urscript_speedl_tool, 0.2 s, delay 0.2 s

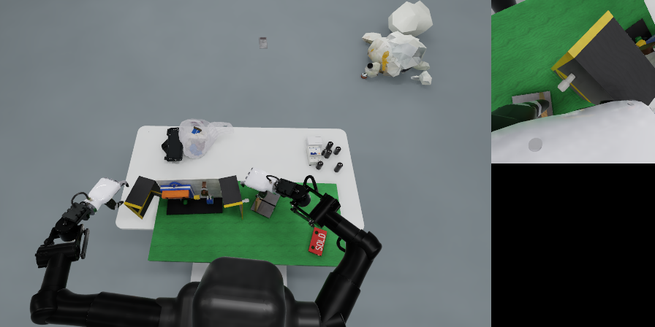R 28 1019 417, -41 89 -18, -80 -26 54, 58, tips -57 103 188, -61 181 203, -63 120 151, -83 124 141, -103 129 132. L -482 1020 401, 41 90 16, 26 -29 92, 59, tips 35 102 188, 37 193 197, 43 126 147, 64 131 139, 85 135 132. Camera 1286, 1 88 47, 100 -1 0

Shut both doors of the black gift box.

speedl(in_tool([-0.006, -0.014, 0.037, 0.00, 0.00, 0.00]), a=5) # right
rq_move(76) # right
set_thumb([0.000, 0.000, 0.000]) # right
set_index([0.000, 0.000, 0.000]) # right
set_middle([0.000, 0.000, 0.000]) # right
set_ring([0.000, 0.000, 0.000]) # right
set_little([0.000, 0.000, 0.000]) # right
speedl(in_tool([0.007, -0.015, 0.034, 0.00, 0.00, 0.00]), a=5) # left
rq_move(75) # left
set_thumb([0.000, 0.000, 0.000]) # left
set_index([0.000, 0.000, 0.000]) # left
set_middle([0.000, 0.000, 0.000]) # left
set_ring([0.000, 0.000, 0.000]) # left
set_little([0.000, 0.000, 0.000]) # left
